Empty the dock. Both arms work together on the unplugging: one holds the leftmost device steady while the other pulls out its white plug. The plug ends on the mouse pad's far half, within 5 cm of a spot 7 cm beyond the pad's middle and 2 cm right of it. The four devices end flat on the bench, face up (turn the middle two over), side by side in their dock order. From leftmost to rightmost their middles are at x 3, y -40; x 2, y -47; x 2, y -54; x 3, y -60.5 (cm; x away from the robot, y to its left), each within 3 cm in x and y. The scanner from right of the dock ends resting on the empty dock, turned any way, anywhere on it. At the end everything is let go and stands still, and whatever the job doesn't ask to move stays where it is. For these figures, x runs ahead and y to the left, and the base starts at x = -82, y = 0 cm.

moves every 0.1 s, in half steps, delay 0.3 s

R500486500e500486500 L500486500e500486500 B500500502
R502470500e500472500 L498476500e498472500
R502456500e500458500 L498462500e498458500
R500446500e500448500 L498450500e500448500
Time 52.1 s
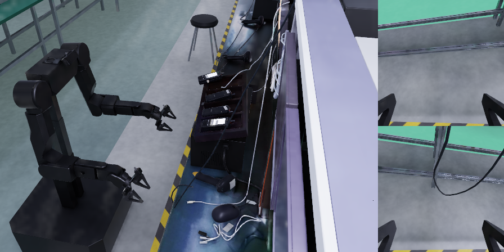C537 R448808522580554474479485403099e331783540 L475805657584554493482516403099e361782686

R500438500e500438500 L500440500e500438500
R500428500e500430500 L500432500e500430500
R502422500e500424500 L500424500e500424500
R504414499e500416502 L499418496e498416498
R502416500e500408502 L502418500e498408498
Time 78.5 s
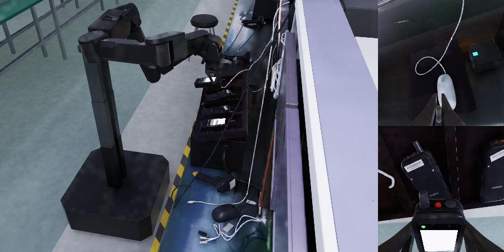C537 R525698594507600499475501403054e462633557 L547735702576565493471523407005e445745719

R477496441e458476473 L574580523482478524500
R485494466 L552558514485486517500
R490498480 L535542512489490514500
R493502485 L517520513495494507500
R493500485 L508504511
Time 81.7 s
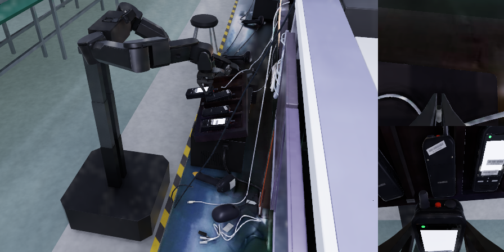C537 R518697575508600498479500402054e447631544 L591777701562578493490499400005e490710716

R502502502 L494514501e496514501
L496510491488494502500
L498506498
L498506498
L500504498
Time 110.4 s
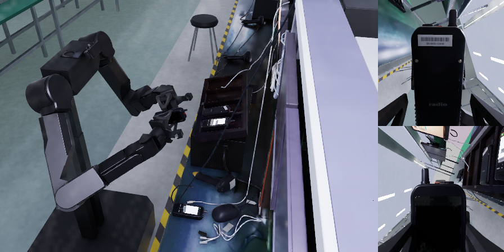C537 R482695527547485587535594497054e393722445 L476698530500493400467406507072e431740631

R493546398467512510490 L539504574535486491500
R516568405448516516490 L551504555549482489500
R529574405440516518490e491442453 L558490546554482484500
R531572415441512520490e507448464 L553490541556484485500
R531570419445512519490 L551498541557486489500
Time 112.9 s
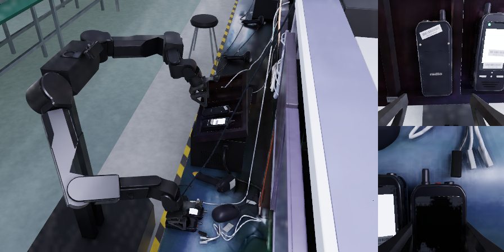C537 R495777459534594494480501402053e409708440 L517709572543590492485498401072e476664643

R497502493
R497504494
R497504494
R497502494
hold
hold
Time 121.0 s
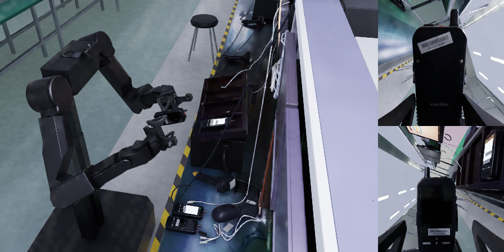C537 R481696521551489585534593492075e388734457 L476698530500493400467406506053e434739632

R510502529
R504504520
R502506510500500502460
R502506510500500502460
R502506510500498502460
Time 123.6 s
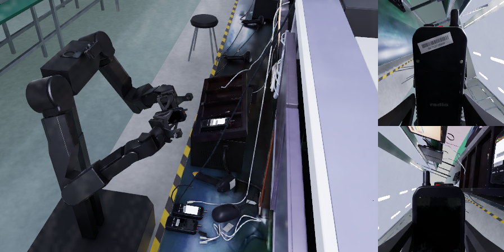C537 R483696528550490586534594492054e393736462 L477698530501493400466406506070e434739632

R502494489
R502494489
R490498471 L498502523
R477502455 L498504545
R467518425493504503490 L502506575505496495500
R464528407487504505490 L506506593510492488500
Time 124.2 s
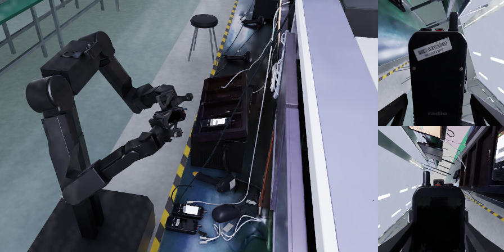C537 R482695526550488586535593493054e390735459 L476698531499492400467406508072e432738636

R486550395467508510490 L502500587517486470500
R508572395453512519490e468444429 L500498575524482457500
R526586389443514523490e484436430 L497494570527484452500
R530578388445514523490 L497490570529484450500
R530576390443514523490 L499494569529482450500
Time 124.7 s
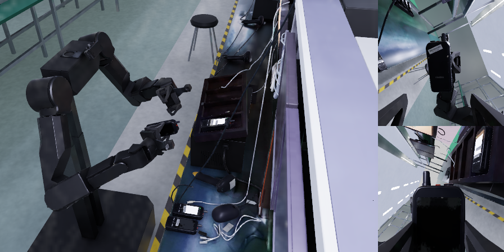C537 R477706508552509585527592474053e382729450 L477700548507503400450414494072e428734649

R527582395443512523490 L495494570527482452500e466462566
R526586399444512525490 L495494570528482454500e461464562
R525586395444512525490 L495492568527484452500
R522582394444512525490 L496492566529484452500
R522584390444514525490 L496494566530482454500
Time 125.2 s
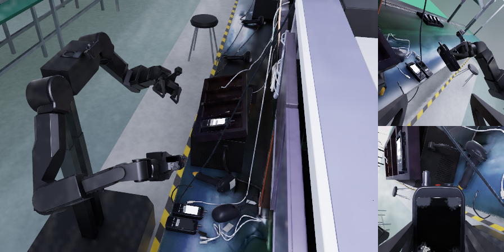C537 R483726482555556562506571430053e382715437 L478700564529521406422448465072e423724666

R522584392446512525490 L494492556525486461500
R520584392446512527490 L493494548520490468500
R520590390446514525490 L497494535515492475500
R519594399450514524490e552498515 L495496525511494484500
R512592435467510519490e541516521 L496492513504498491500e484500503
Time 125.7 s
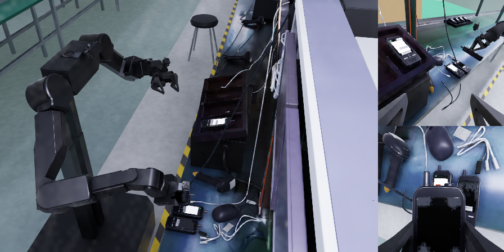C537 R489747457544587521489528405053e391706433 L478699579550525418416491446072e414716678

R510588476486506511490 L497494507e489504498
R502582489493502505490 L501494506
R497584493497502505490
R491568496497502507490
R488558500500500508490
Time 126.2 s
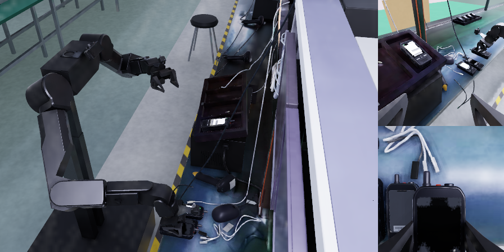C537 R493766442536593494480501402053e399707436 L478698582554526420417499444072e410713681

R494538501
R495532497
R494522501
R493516503
R494512503
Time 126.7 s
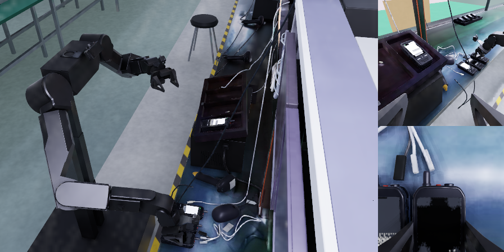C537 R493776441535593493480501402053e401710438 L478698582554526420417499444072e410713681

R494510503
R494510503
R497508505
R496504503
hold
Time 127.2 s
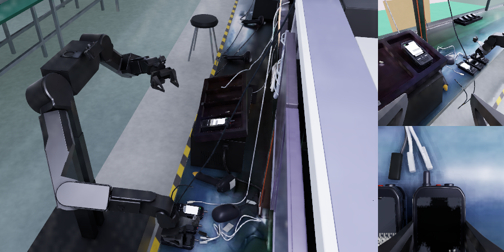C537 R492777441534594493480500402053e401711439 L478698582554526420417499444072e410713681

hold
hold
hold
R500498498500500500514
R500498498500500500511
R500498498500500500510
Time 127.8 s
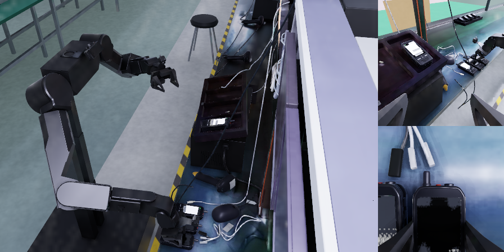C537 R492778442533594493480500402054e401711439 L478698582554526420417499444072e410713681

hold
hold
hold
hold
R492476500
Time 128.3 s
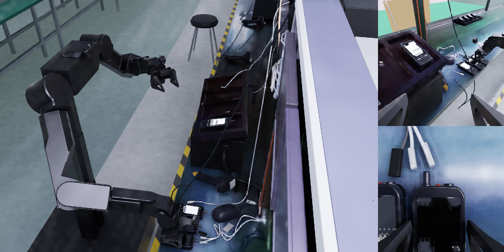C537 R492778442533594493480500402063e400710438 L478698582554526420417499444072e410713681

R484452501
R477414508
R469390510
R490378545500496492500
R511380577500494490500
R533388610500492488500
R551386627501490485500
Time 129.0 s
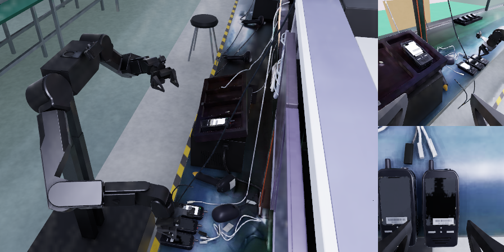C537 R485762445531595492478499402063e398707435 L478698582554526420417499444072e410713681

R551400647504486489505
R544406644502488489505
R544402634502490489505e602460533
R542402632502490491500e612428529
R543396634498488492500
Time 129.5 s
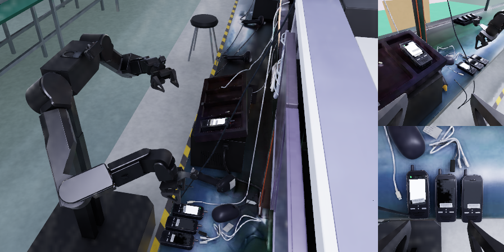C537 R493739470536593491480498402067e410702439 L478698582554526420417499444072e410713681

R544398642498488492500
R543410648498488492500
R544420642497490493500
R542448634498492498504
R546462623498494498505
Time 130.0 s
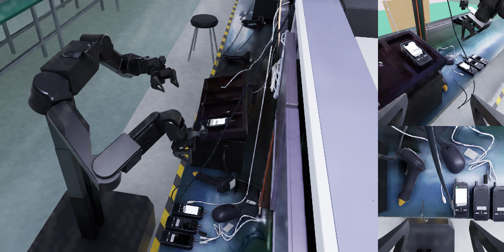C537 R504716501543590493483501401069e436685451 L478698582554526420417499444072e410713681

R548480619
R548492619e559462615
R544498612e548462611
R545490597
R534496569
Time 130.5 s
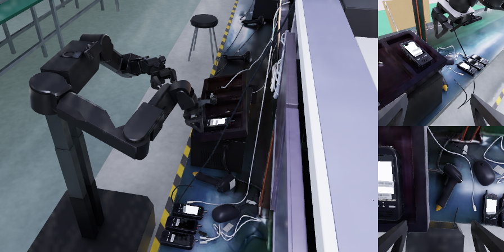C537 R515709535544590496488501401073e456671476 L478698582554526420417499444072e410713681

R524502548
R512498520e507478525
R504496509e504478511
R504486501
R502490502
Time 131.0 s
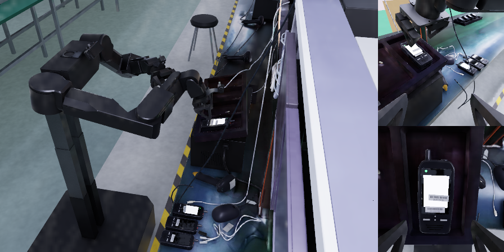C537 R521710548543590496487501401073e462668491 L478698582554526420417499444072e410713681

R503494504
R503494504
R500494502
R501494504
R501494504
R499496504
hold
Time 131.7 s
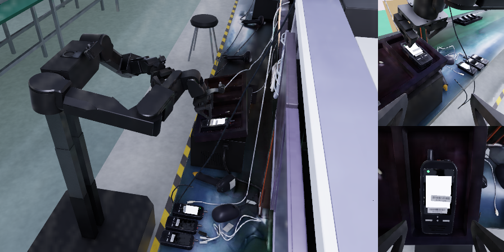C537 R521708548544590495487501401073e462666492 L478698582554526420417499444072e410713681

hold
hold
R504516499
R506532501500504500500
R506548501
R505560503503504504500
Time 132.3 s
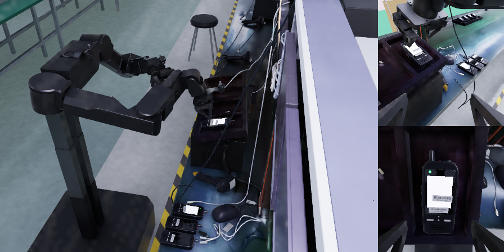C537 R522708548545589494487500401073e462668493 L478698582554526420417499444072e410713681

R506552499e499524506
R508542498e499514504
R509528496
R510528498
R502524500
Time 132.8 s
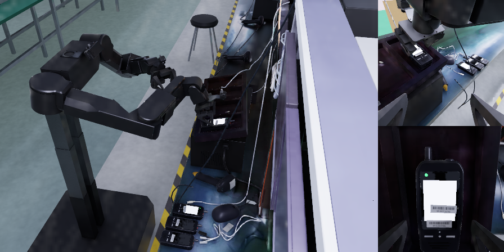C537 R524718548545589494484501401073e462672494 L478698582554526420417499444072e410713681

R496518501
R496508501
R496506501
R496506501
R498506500
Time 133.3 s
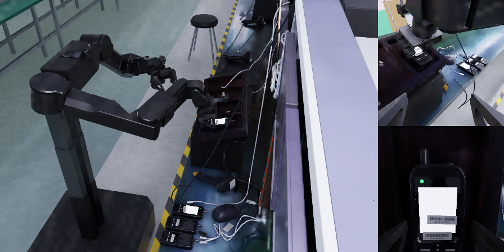C537 R526720548545589493484500401073e462673495 L478698582554526420417499444072e410713681

R498502500
hold
hold
hold
hold
hold
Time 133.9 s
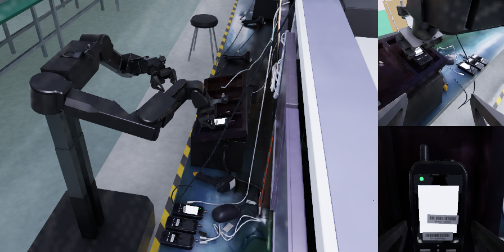C537 R525721548544589493484501401073e462674495 L478698582554526420417499444072e410713681

R500498500500500500460
R500498500500500500460
R500498500500500500460
R500500500500500500460
R500500500500500500460
R500500500500500500460
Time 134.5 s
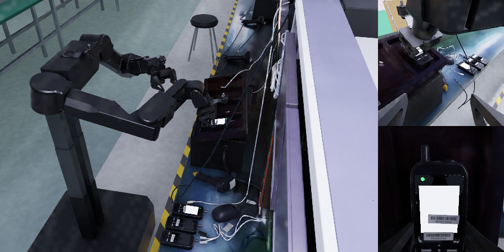C537 R525721548544589494484501401053e462674495 L478698582554526420417499444072e410713681

R504480499
R508462498
R510442498
R512426498
R499424484
R485430472
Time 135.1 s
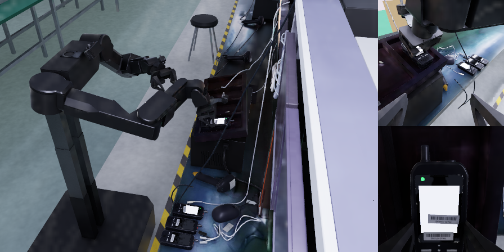C537 R525718548543590494484501401053e462671494 L478698582554526420417499444072e410713681

R472456420
R470478367e463466373
R466500342e450478357
R467496347493502497490
R463502371
